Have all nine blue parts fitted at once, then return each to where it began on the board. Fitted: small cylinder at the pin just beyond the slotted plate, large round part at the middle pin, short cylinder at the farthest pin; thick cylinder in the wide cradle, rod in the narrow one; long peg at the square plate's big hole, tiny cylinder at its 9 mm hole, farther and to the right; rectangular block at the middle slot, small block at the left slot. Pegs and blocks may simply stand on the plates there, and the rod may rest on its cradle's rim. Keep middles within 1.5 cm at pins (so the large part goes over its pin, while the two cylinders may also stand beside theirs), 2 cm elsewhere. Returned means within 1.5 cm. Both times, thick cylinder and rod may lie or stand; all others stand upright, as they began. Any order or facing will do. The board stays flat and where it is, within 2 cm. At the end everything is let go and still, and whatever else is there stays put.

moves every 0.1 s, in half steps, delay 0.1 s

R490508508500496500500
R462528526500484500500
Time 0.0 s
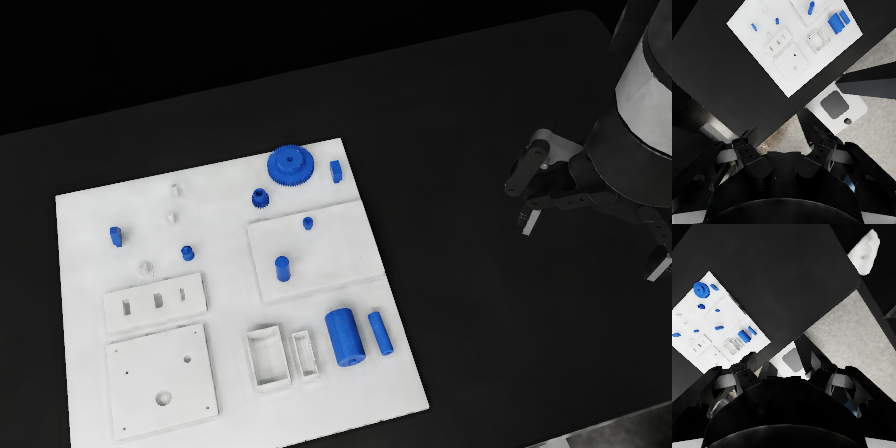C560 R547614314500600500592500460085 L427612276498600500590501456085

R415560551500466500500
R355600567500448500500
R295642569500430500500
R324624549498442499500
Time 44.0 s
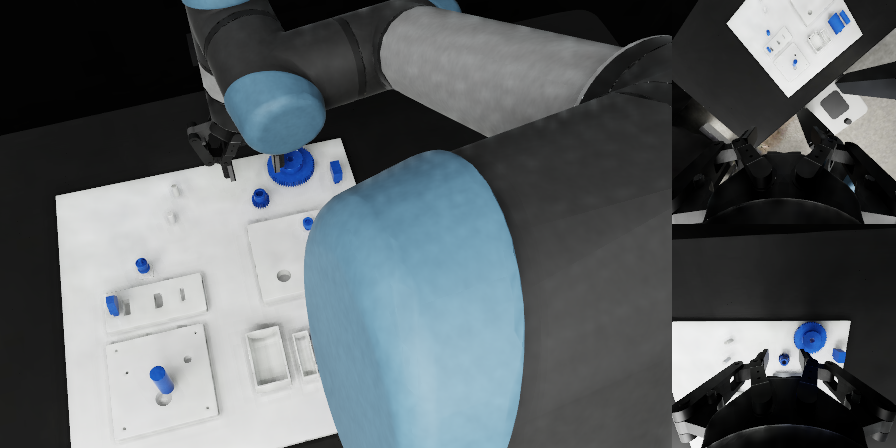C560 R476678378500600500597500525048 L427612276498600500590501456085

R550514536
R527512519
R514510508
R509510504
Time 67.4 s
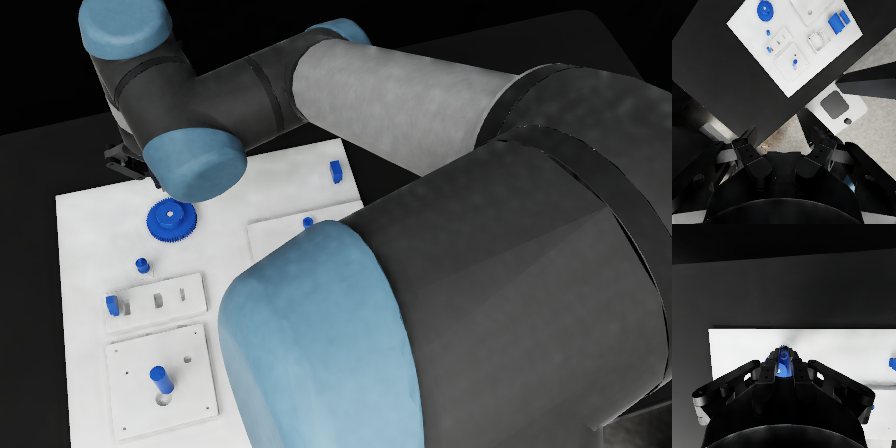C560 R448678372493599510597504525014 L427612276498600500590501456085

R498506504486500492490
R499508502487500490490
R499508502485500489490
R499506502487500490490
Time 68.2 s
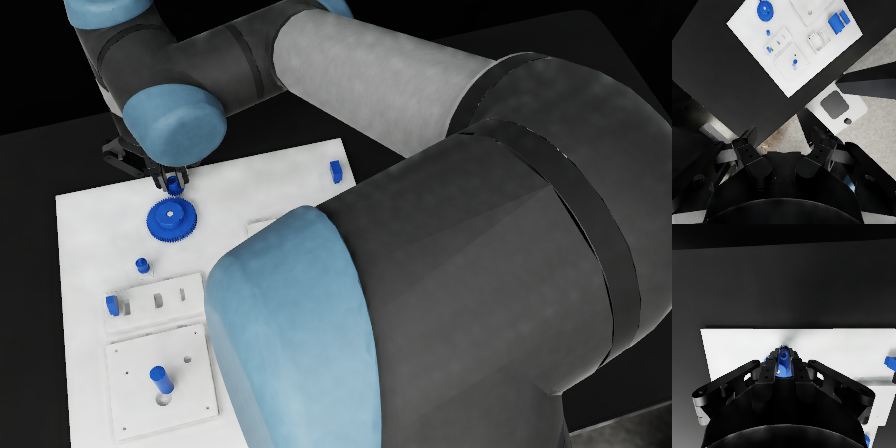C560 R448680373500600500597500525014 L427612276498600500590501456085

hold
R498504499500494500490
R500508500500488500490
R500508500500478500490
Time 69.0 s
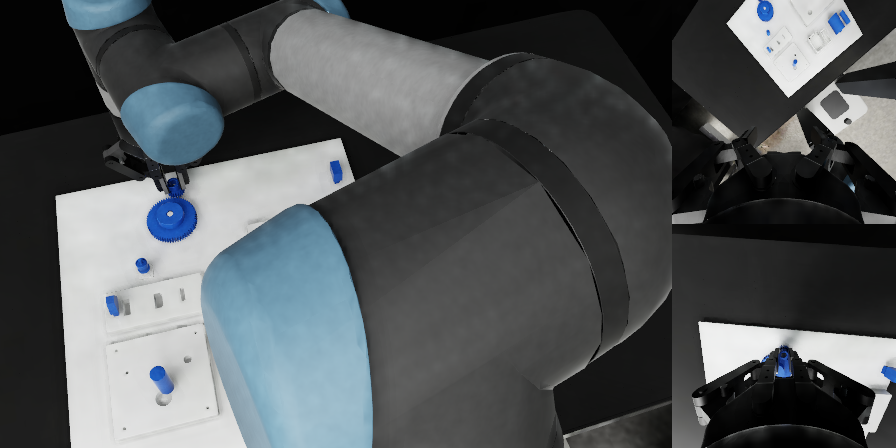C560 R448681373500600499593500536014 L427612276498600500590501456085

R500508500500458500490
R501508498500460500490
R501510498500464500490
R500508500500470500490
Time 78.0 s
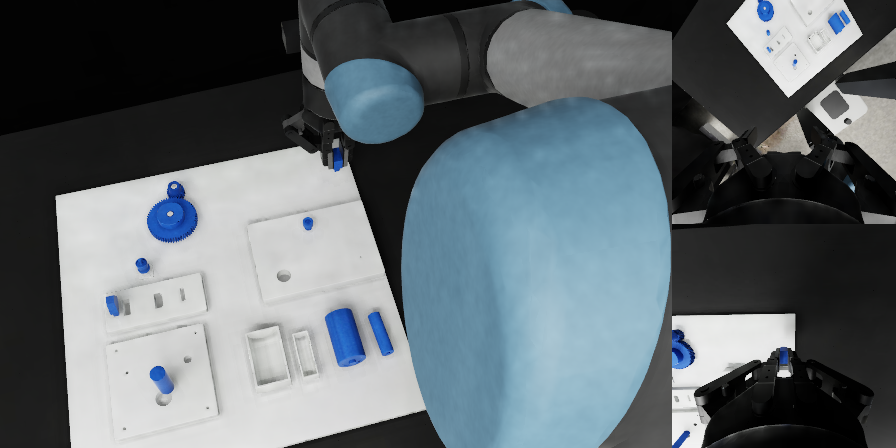C560 R500676380500600499597500524011 L427612276498600500590501456085

R500494500
R500496500
hold
hold
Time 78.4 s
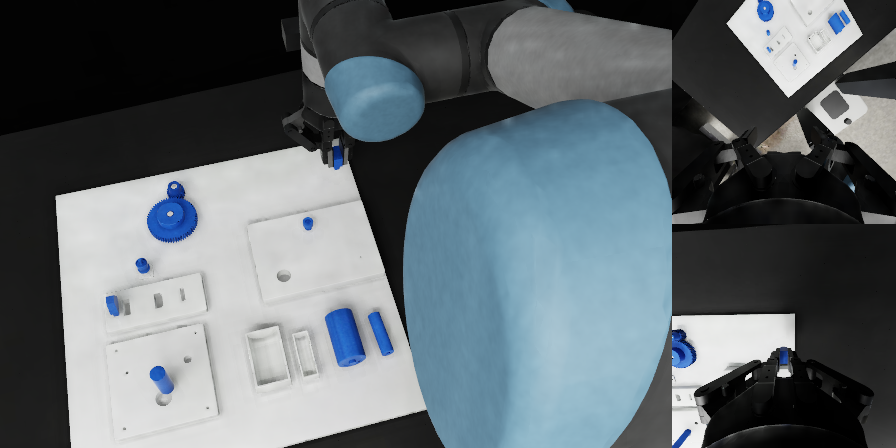C560 R500676380500600500597500524011 L427612276498600500590501456085

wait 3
R474504484
R410508443
R326516381
R254522312500498500490
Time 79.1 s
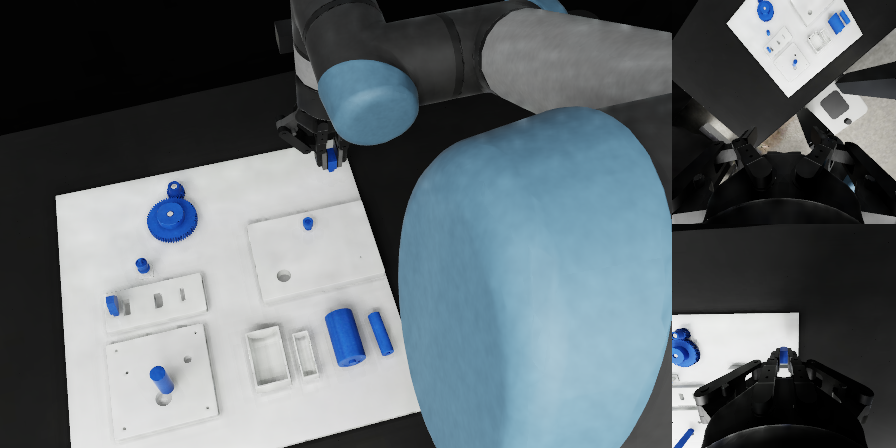C560 R496676378500600500597500524011 L427612276498600500590501456085

R289518333
R346514370
R341514343
R337516324
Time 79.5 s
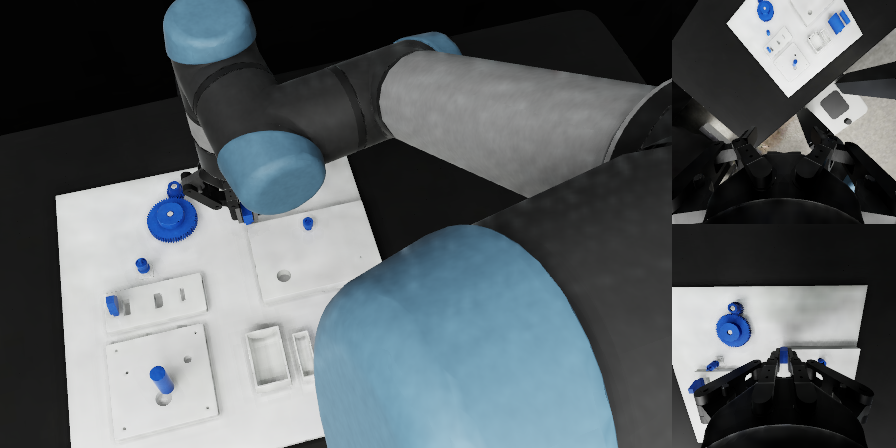C560 R471678359500600500597500524011 L427612276498600500590501456085

R366512351
R386512364500498500490
R429508410
R458504443
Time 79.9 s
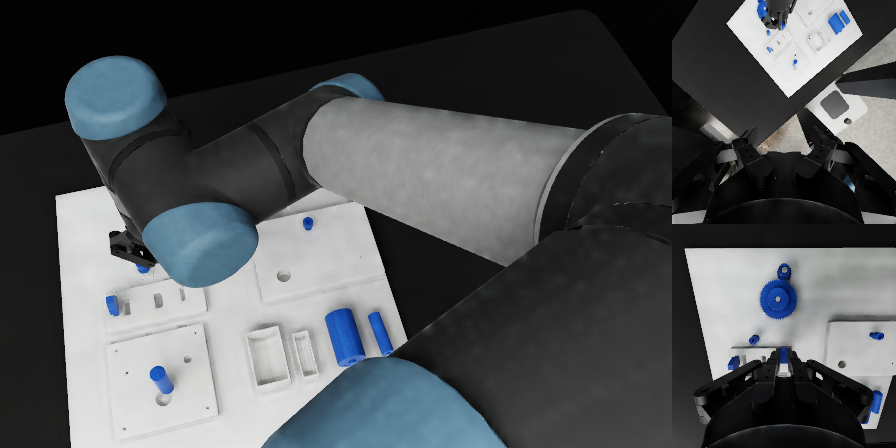C560 R454679341500600500597500525011 L427612276498600500590501456085

R477502469
R489502486
R494500493
hold
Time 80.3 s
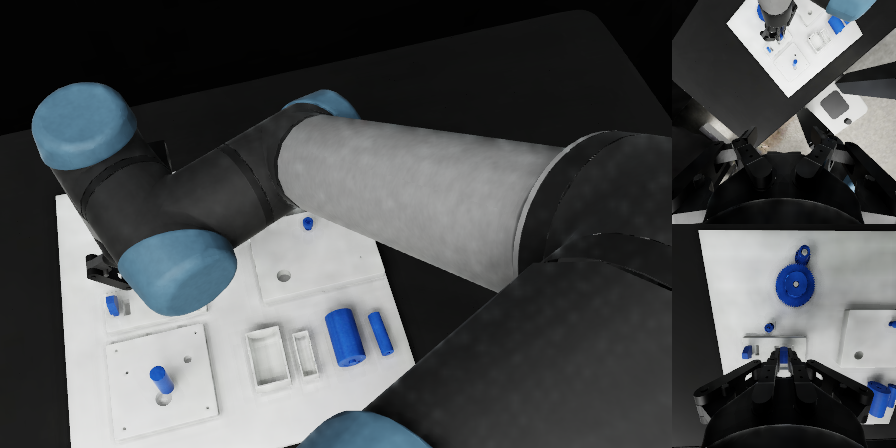C560 R450680336500600500597500525011 L427612276498600500590501456085

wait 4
R502504501
R500508500
R500510500
R500512500
R500510500
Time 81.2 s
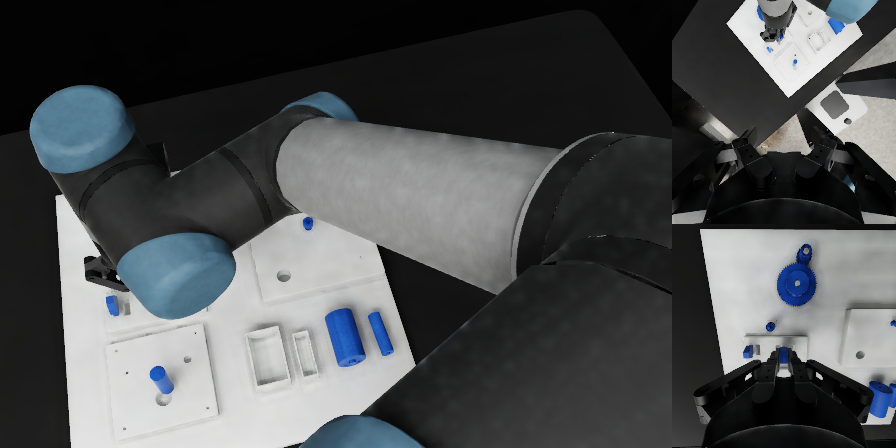C560 R450680335500600500597500525011 L427612276498600500590501456085

R501510498
R501510498498500499519
R503510499498500499519
R503508499498500499519
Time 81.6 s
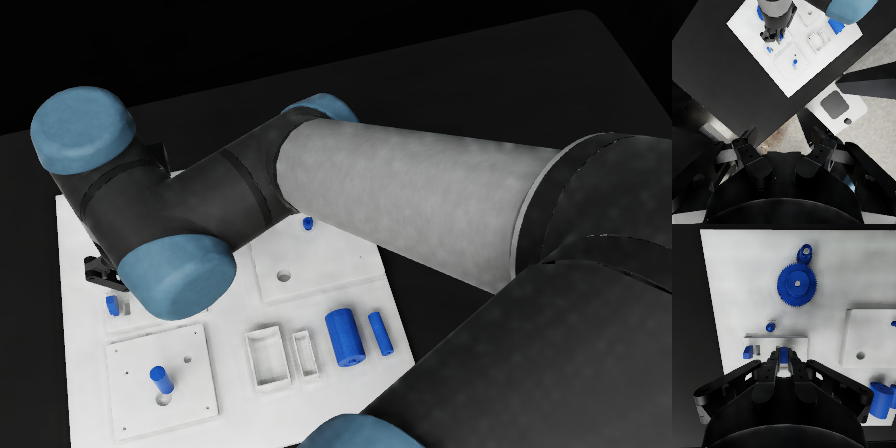C560 R450680336500600500597500525011 L427612276498600500590501456085

R503506499500500500519
R502504501500500500516
hold
hold
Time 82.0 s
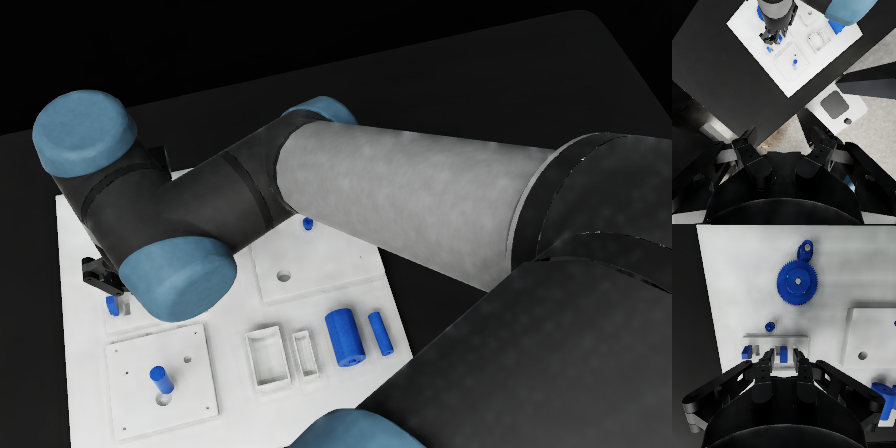C560 R450681335500600500597500525030 L427612276498600500590501456085

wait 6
R500486500
R500474500
R500462500
R497452501
R497448501
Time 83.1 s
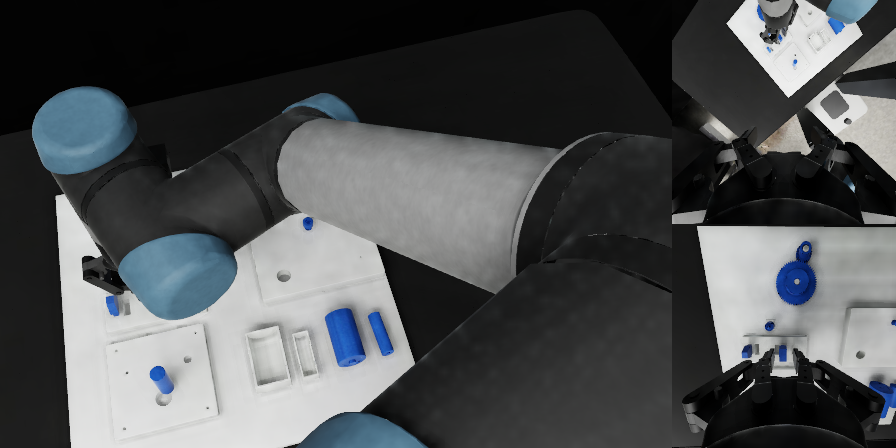C560 R450680335500600500597500525030 L427612276498600500590501456085

R497448501
R497460501
R497470501
R497480501
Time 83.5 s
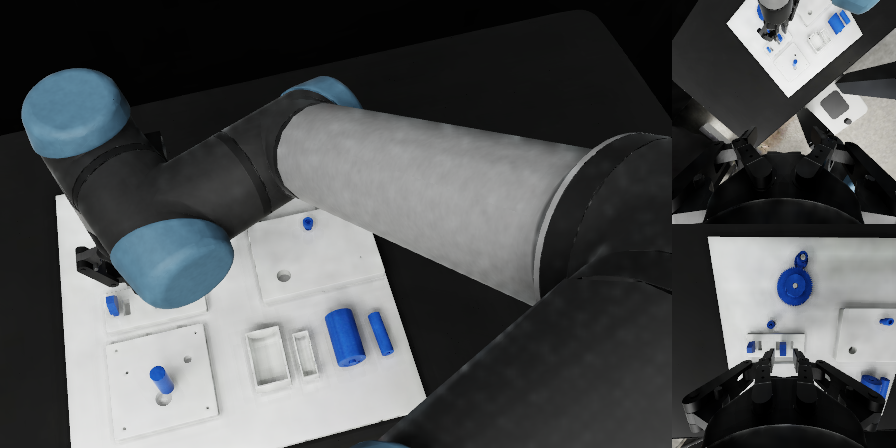C560 R450675335500600499597500525030 L427612276498600500590501456085

R497486501
R497488501
R497490501
R497494501
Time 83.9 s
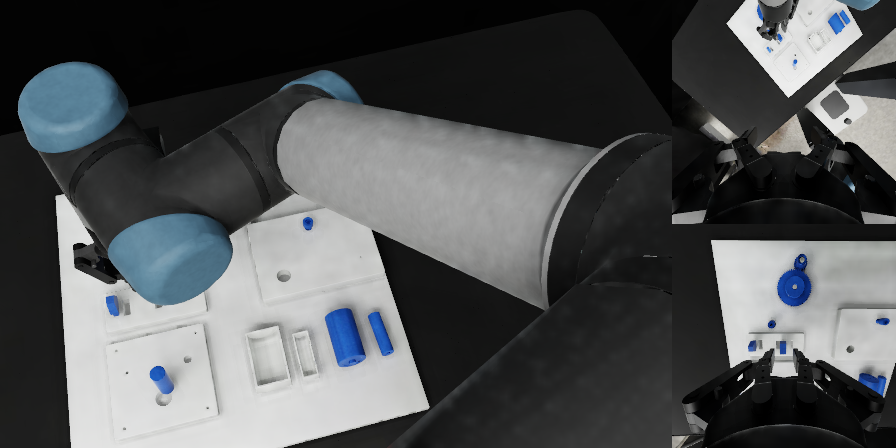C560 R450673335500600500597500525030 L427612276498600500590501456085

hold
hold
hold
hold
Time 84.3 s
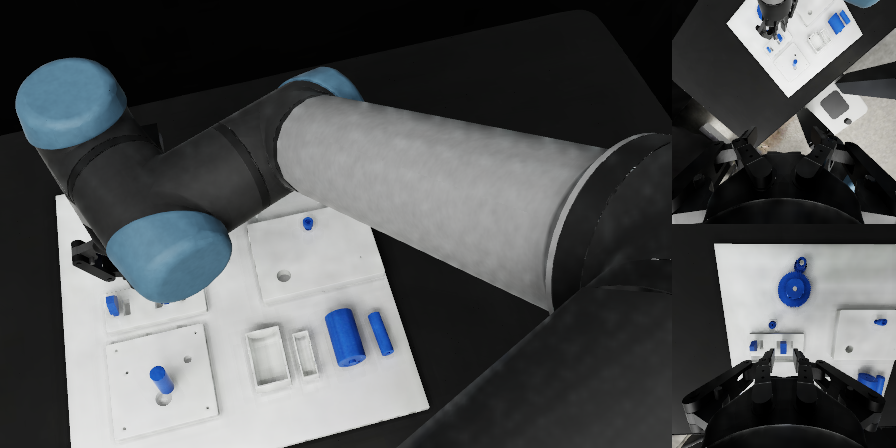C560 R450673336500600500597500525030 L427612276498600500590501456085

hold
R523504517
R581508559
R659512608
R731516644
R702514621
R714516614
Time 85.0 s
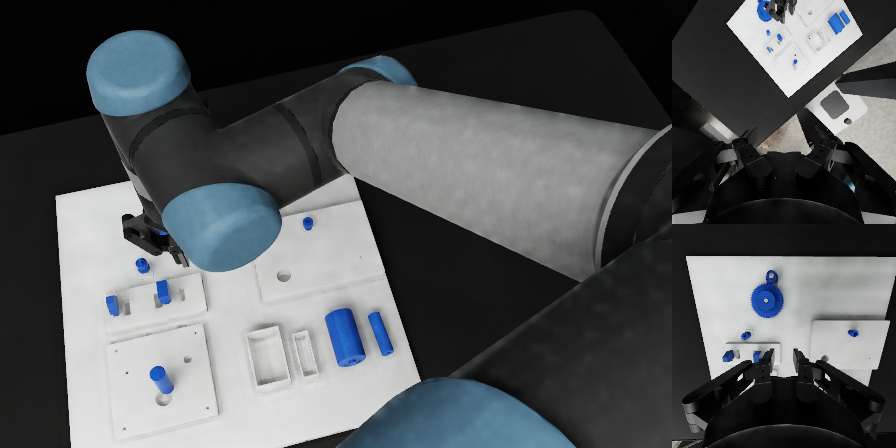C560 R465674346500600500597500525030 L427612276498600500590501456085

R680514587
R634510559
R587506536
R549504518
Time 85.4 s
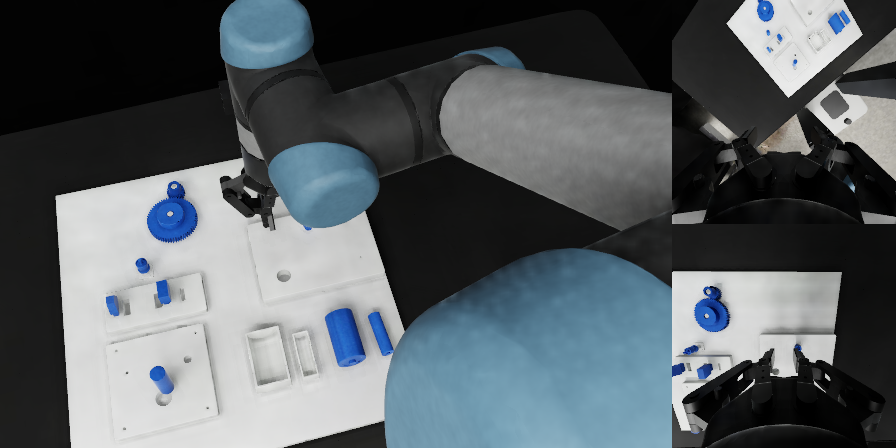C560 R486675358500600500597500525030 L427612276498600500590501456085

R526502510
R514502504
R510502502
R506502501
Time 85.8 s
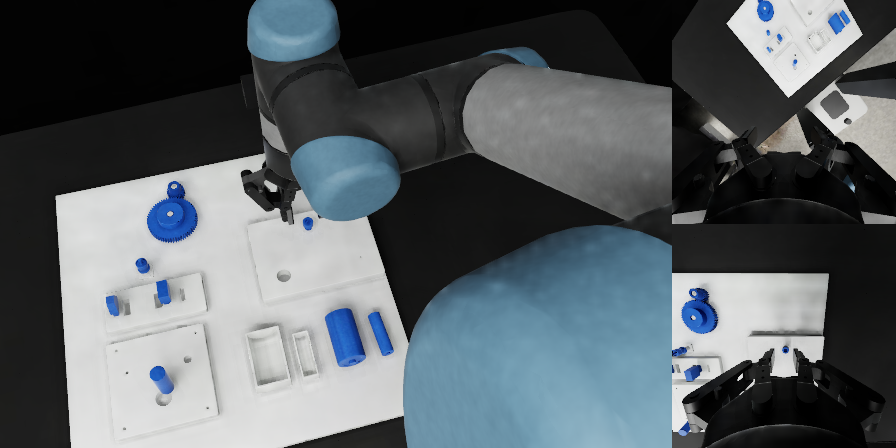C560 R490675359500600500597500525030 L427612276498600500590501456085

hold
hold
hold
hold
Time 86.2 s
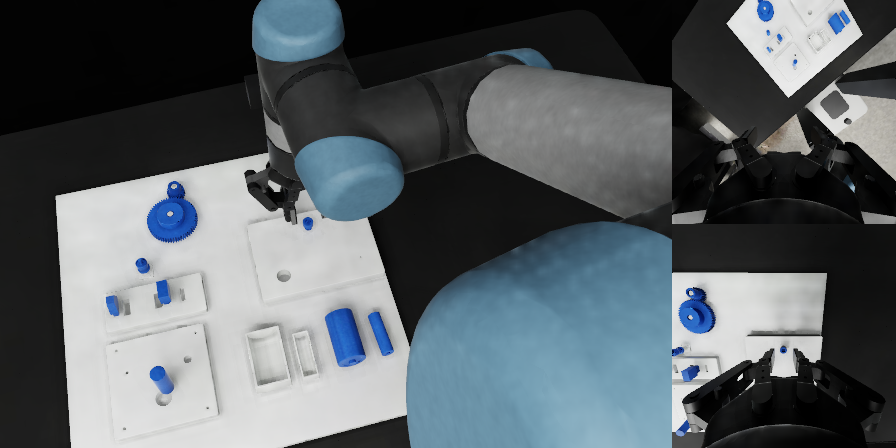C560 R491676359500600500597500525030 L427612276498600500590501456085

hold
R498512499
R498534499
R498544499
R498542499
R499534497
R499522497
